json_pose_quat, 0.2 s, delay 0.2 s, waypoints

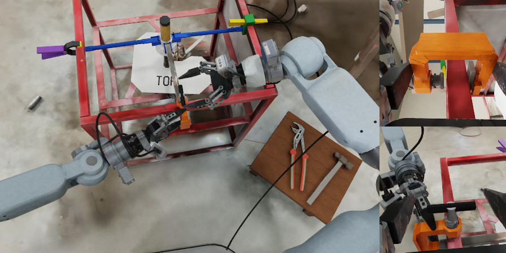R 472 -82 691, -1 94 -33, 100 1 0, 81. L 446 -83 591, 41 -91 0, 0 0 -100, 82. Camera 170 -26 1297, 32 -9 -94, -14 -99 5
{"right": {"position": [0.472, -0.082, 0.691], "rotation": [0.410, -0.572, -0.582, -0.406], "gripper": 0.081}, "left": {"position": [0.446, -0.083, 0.591], "rotation": [0.148, -0.147, 0.693, -0.690], "gripper": 0.082}}

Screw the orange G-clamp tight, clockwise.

{"right": {"position": [0.474, -0.083, 0.676], "rotation": [0.411, -0.574, -0.584, -0.400]}, "left": {"position": [0.445, -0.084, 0.590], "rotation": [0.147, -0.141, 0.693, -0.691], "gripper": 0.041}}
